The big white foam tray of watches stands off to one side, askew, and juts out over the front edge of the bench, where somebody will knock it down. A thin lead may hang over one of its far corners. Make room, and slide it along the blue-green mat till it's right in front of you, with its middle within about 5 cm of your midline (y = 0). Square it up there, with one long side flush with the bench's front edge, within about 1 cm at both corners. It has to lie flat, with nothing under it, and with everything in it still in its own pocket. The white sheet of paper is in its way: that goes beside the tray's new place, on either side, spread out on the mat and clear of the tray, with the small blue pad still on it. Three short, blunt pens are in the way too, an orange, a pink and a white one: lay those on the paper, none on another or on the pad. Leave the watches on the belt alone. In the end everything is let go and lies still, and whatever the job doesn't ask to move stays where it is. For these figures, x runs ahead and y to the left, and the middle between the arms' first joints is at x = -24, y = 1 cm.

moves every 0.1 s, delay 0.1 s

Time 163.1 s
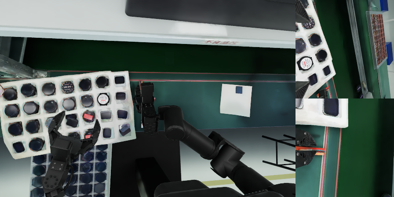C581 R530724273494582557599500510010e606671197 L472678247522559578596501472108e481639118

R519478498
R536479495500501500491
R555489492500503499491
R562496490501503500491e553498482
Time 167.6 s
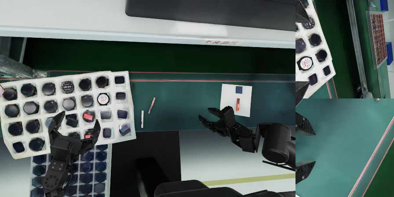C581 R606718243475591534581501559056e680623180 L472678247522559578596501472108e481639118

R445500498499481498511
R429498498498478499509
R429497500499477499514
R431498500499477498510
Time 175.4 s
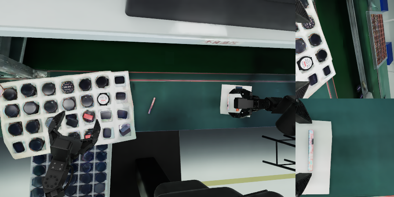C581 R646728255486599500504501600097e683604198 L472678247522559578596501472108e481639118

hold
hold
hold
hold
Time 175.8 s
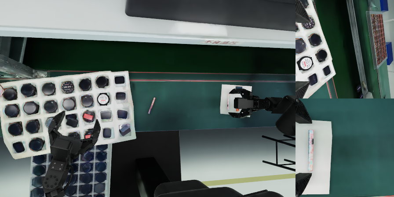C581 R646728255486599500504501600097e683604198 L472678247522559578596501472108e481639118

hold
hold
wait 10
R498488500
R496477500
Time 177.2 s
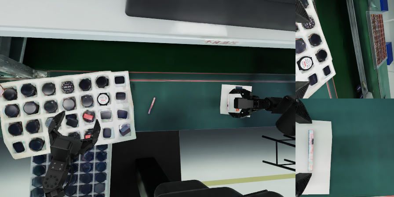C581 R646727255486599499504501600097e683604198 L472678247522559578596501472108e481639118

R477474502501503501500
R458478502501505502500
R441487500501504503500
R436495500501504502500
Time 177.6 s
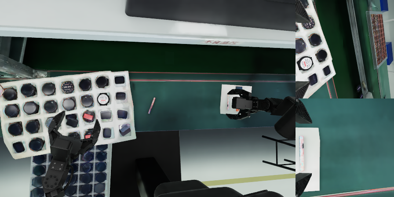C581 R635719254485599500510501599097e683603199 L472678247522559578596501472108e481639118

R434500498501504502500
R434500498501504502500e480517544
R434500497500503502500e476524541
R431501495500504503500
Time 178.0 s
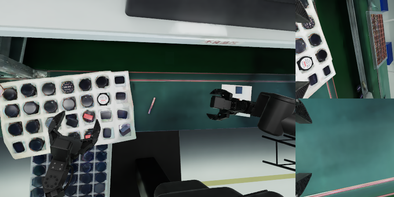C581 R610719254482598503518500598097e675607216 L472678247522559578596501472108e481639118

R433501496500504503500
R434501498500504503500
R435501499501505503500
R434501498501505503500e457540522
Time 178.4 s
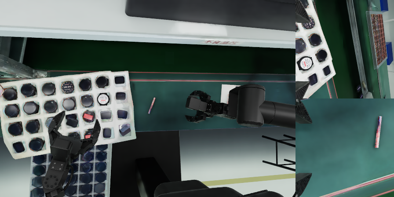C581 R583720252479598505526500597097e661618231 L472678247522559578596501472108e481639118

R434501497500505503500e453540518
R432502495499506503500
R442502497500505502500
R450501498501504502500
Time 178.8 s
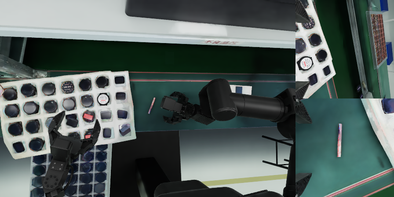C581 R558720251477597508534500594097e644631239 L472678247522559578596501472108e481639118

R466500499500503502500
R477500498
R491500501
R496500500
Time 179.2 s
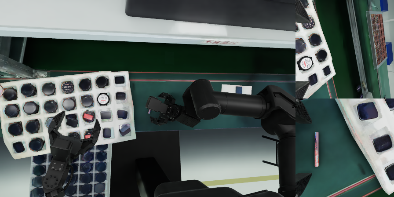C581 R545720251475597509537501593097e633636241 L472678247522559578596501472108e481639118

hold
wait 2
R498505501
R496511501501501500500
R496517500
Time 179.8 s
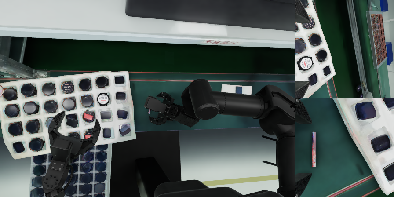C581 R544722251475596509537500593097e632636241 L472678247522559578596501472108e481639118

R496519500
R497516500
R497513499
R499506499500500500479
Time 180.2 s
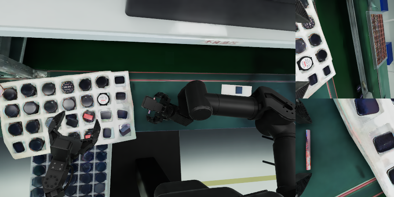C581 R543728252475596510538500593097e630639240 L472678247522559578596501472108e481639118

R500500499500500500479
R500498500500500500482
R500499500500500500492
hold
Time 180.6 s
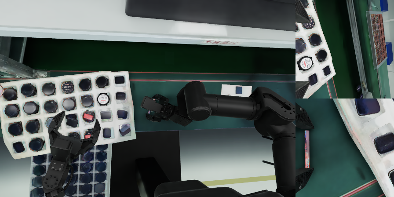C581 R542729251475596510538500593080e629639240 L472678247522559578596501472108e481639118

hold
R502490501
R503481501500499500506
R520478503
R536479503501498500500
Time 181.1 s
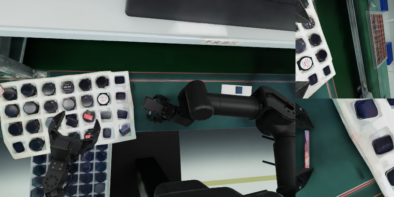C581 R544724251475596509537501593080e632637240 L472678247522559578596501472108e481639118

R554488503500497499500
R561494503501496500500
R568498502501496499500
R568498499500496499500
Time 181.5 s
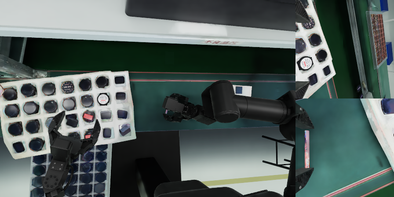C581 R564720251474596508532500595080e650630235 L472678247522559578596501472108e481639118

R567498500500496499500e551475461
R567499500500497500500e548474455
R566499497500497500500
R568500496499497499500
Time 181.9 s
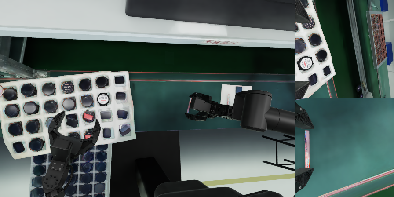C581 R590720252474596507526500597080e670619219 L472678247522559578596501472108e481639118

R568499498499497499500
R568499499500497499500
R569500498500497499500
R569501498500497499500
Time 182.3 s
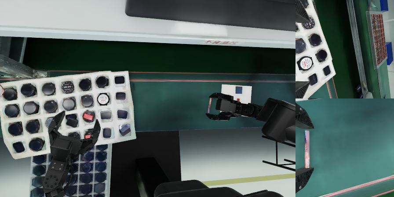C581 R616719252473596505519500598080e681608201 L472678247522559578596501472108e481639118

R570500499500497499500
R570500498499498499500
R569501498499498499500
R570501499500497498500
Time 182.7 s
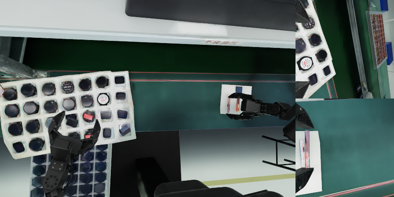C581 R642718252473596503513500599080e685601187 L472678247522559578596501472108e481639118

R566503498500497498500
R561504498500498499500
R543514498
R528523498499500499500
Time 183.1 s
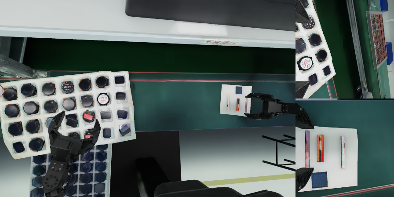C581 R666720252473596503508499600080e685600185 L472678247522559578596501472108e481639118

R510521497
R505514498
R500508499500500500517
R499505499500500500517
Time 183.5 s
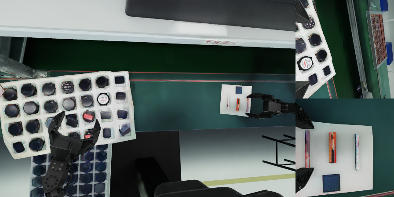C581 R671726252474597502508500600081e685603188 L472678247522559578596501472108e481639118

R500502498499500500514
R500501499499500500506
hold
hold
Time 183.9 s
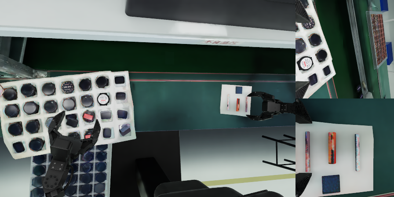C581 R671727252474596502508500600096e685603189 L472678247522559578596501472108e481639118

hold
hold
hold
hold
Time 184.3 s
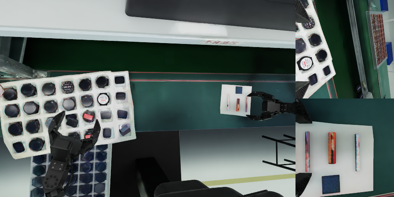C581 R671727252474597502508501600096e685603189 L472678247522559578596501472108e481639118

hold
hold
hold
hold
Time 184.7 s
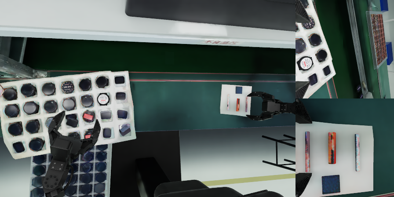C581 R671727252474597501508501600096e685603188 L472678247522559578596501472108e481639118

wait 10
R498488500 L492502497500500500495
R496477499 L484504495500500500495
R478473501502502504492 L471509490499499500486e487482493
R459476501502504507492 L463510488499499500489e482478492
R443484500502505510485 L456514484498499501482
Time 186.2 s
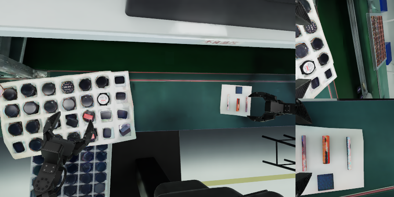C581 R665720251471596502510501599094e685600185 L465679245523558578596500472099e479636117

R438491500503506511488 L456513484499499501487
R436496496502506511483 L455513485499498501481e485487499
R436497494501506511488 L454513485499499501487e481486500
R435497495502506511483 L454514484499499500481
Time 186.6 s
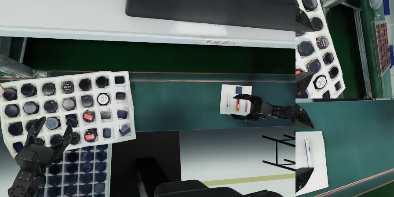C581 R640716251457590509520500598076e685599183 L448684239521559578596501473079e474631116

R434497495502506511488 L454513485499499500487
R434497493502505511483 L455512486499499500481
R434497494503505510488 L455511487500499501487
R434497494503505510483 L455511487500499501481e482498508
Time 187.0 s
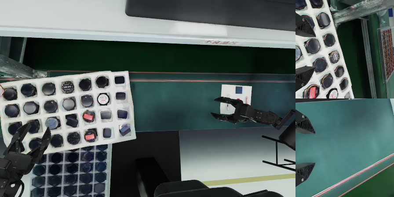C581 R614715251445582518530499596058e685602187 L430689233521560577596500473059e468630118

R433497493503505511488 L455511487499499500487e480499510
R433497493503505511483 L455512485499499500481
R433497492503505511488 L455512486500498501487
R433497493503505511484e488535519 L455512487500498501481
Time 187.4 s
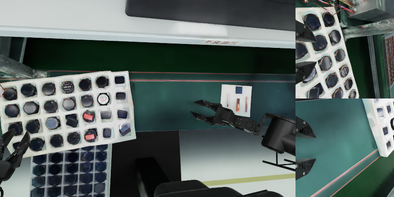C581 R588713250436572528538499592041e682610195 L413694227520560577597500474039e461631122

R434497492503506511489e485542516 L455511487499499500487
R434497491503506511483 L455511487499499500481
R433497491503506511488 L454511487500499501487
R433496494505506510484 L455513487500499500485
